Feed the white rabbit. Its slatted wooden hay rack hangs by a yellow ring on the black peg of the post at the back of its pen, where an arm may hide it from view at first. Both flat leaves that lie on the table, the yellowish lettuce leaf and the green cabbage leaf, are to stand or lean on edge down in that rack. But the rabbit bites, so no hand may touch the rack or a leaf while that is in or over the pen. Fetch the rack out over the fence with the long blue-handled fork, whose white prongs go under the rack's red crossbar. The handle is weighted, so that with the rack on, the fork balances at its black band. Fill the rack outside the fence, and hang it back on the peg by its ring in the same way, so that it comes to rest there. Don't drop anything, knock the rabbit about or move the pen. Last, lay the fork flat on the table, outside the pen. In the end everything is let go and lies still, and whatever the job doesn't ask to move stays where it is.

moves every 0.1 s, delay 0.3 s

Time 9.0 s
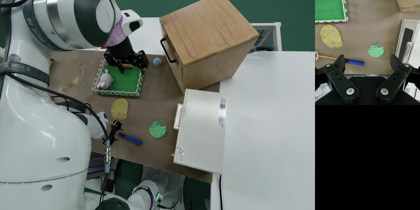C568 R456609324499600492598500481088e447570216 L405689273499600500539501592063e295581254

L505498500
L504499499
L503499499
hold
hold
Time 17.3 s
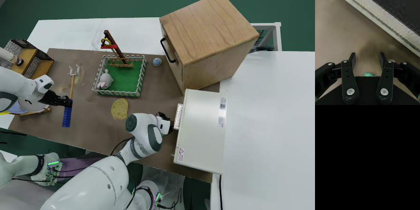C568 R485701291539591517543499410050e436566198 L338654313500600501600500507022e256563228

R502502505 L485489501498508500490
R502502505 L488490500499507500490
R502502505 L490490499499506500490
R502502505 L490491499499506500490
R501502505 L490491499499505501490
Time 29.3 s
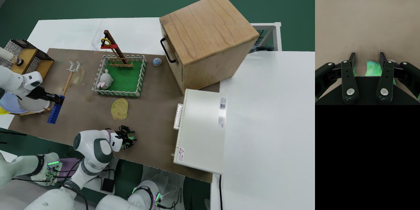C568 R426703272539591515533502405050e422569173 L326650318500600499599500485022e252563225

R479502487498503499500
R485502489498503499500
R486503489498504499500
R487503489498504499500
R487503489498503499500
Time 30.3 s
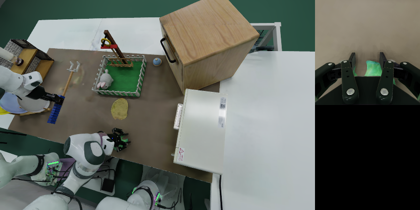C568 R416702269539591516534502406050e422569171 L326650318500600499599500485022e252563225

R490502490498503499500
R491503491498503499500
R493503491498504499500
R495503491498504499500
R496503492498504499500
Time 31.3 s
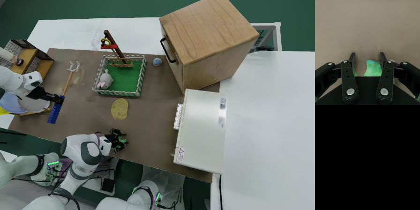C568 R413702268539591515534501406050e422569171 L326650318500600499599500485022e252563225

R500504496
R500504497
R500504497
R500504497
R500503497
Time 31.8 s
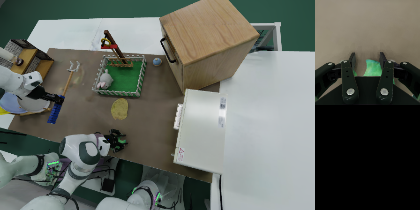C568 R412702267540590514531501405050e422569172 L326650318500600500599500485022e252563225

R500503497
R501503497
R501503497
R501503497
R501503497
R499501497
R498499496
R495499496
R493500496
R491501496500498500500
R488501496
R485501496500497501500
R482501495500496501500
R479501495500495501500
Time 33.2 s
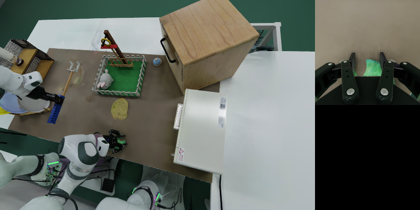C568 R411702266541590513531500405050e422569172 L326650318500600500599500485022e252563225

R476502494500495501500
R475502494500495501500
R474503494500495502500
R474503494500495502500
R474503494500495502500
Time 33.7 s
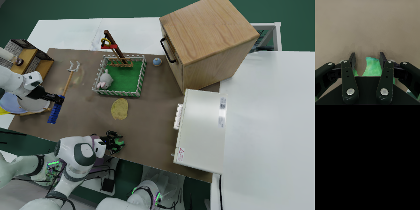C568 R407701265541590514534499406050e422570171 L326650318500600500599500485022e252563225

R473503493500495502500
R473503493500495502500
R472504493499494502500
R473504493499494502500
R473504493499494503500
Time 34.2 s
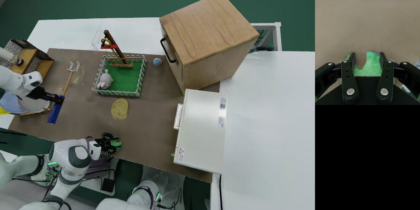C568 R401701263541590517538500407050e422570170 L326650318500600500599500485022e252563225

R473504493499494503500
R477504494499495503500
R478504494499496502500
R479504494499496502500
R479504495499496502500
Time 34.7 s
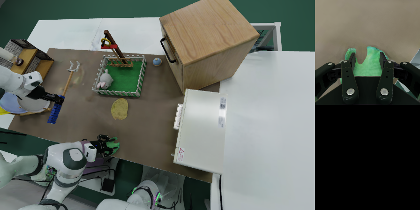C568 R395701261540590518542500409050e422570170 L326650318500600500599500485022e252563225

R482504496499496502500
R482504496499496502500
R482504496499495502500
R483504496500495502500
R483504496500495502500
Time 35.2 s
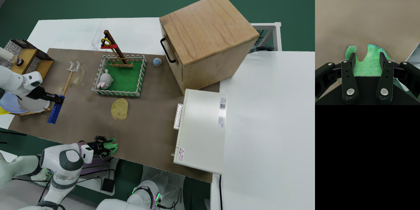C568 R391701259540590519544499410050e421570171 L326650318500600500599500485022e252563225

R484504496500495502500
R486504497500496502500
R487504498499496502500
R489504499499497502500
R490503499499497502500
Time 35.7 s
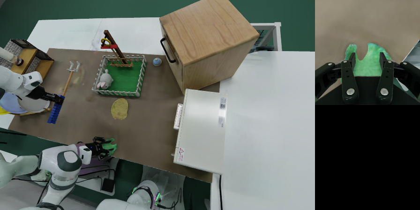C568 R388701258540590520546500411050e421570171 L326650318500600500599500485022e252563225

R490503499500497502500
R490503499500497502500
R491503499500497502500
R491503499500497502500
R491503500500497502500
R491503500500497502500
R491503500500497502500
R491503500500497502500
R492503500500497502500
R492503500500497502500
R492503500500497502500
R492503500500497502500
R494495500500497502500
R497488500500497502500
R506485505500497502500
R517483512500496501500
R532483523502495500500
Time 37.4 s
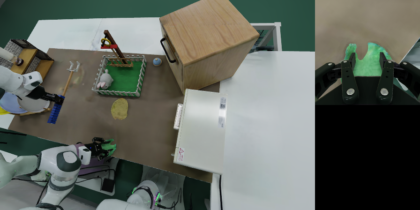C568 R387701257539590520546499411050e422570171 L326650318500600500599500485022e252563225

R539484529503495500500
R533486526504495500500
R529488525505494501500
R525490525505494501500
R525490525506494500500
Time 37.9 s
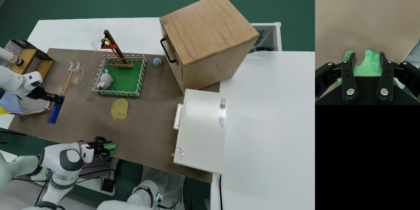C568 R392700258538591516546496412050e424569170 L326650318500600500599500485022e252563225

R523490525506494500500
R520489524506494500500
R517491523506495500500
R515493522506495499500
R514496522506495499500
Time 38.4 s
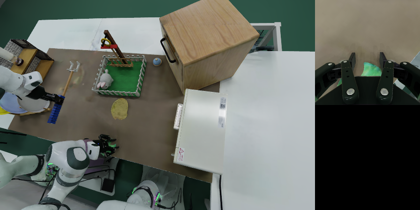C568 R398701261537592515547496412050e424569170 L326650318500600500599500485022e252563225

R513498521506495499500
R512501519506495499500
R510500518505496500500
R508498517505496500500
R507496517505497500500
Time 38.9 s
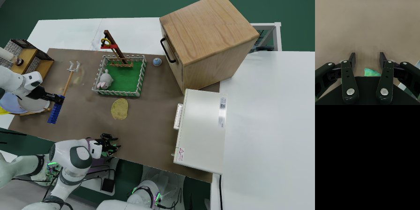C568 R400702263537592516548496413050e424569171 L326650318500600500599500485022e252563225

R507496516505497500500
R507496515505497500500
R507496515505497500500
R506496513504497500500
R505496509503498499500
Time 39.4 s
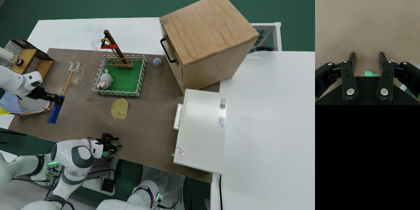C568 R401703263537591517549497413050e424569171 L326650318500600500599500485022e252563225

R503496505
R502496503
R501496501
R501497501
R501497500
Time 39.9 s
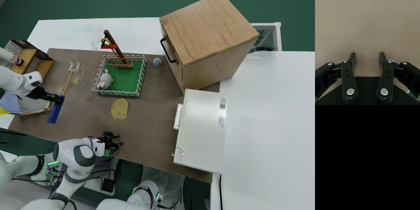C568 R402702267536591521551499414050e423569172 L326650318500600500599500485022e252563225

hold
hold
hold
hold
hold
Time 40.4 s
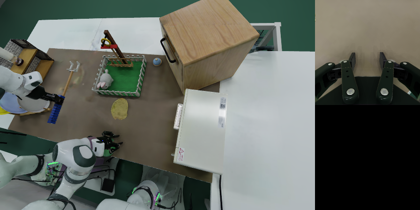C568 R403701267536590522551500414050e423569171 L326650318500600500599500485022e252563225

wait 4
R497502498
R496504497
R493506495
R491507493
R488507492
R486506491
R483505490500503502500
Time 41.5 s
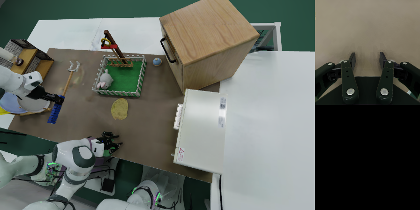C568 R402702267537590523553500415050e423569170 L326650318500600500599500485022e252563225

R481504489500503502500
R479503489499504502500
R479502488499504502500
R479502488499504502500
R479502487498504502500
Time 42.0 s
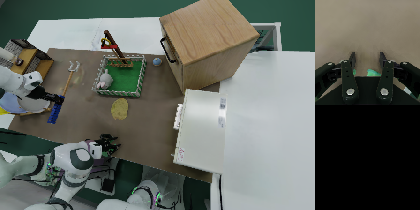C568 R399703264537590524554500416050e422570170 L326650318500600500599500485022e252563225

R479503487498504501500
R479503487498504501500
R481503488498504502500
R482503489498504502500
R483503489498504502500
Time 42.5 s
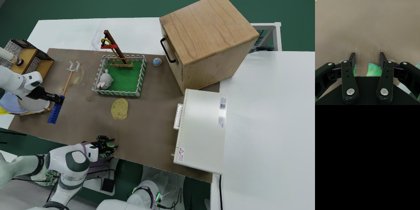C568 R394703262537590525554501416050e422570169 L326650318500600500599500485022e252563225

R484503489498504502500
R485503489498504502500
R485502490498504502500
R487502491498504501500
R489502492497504501500
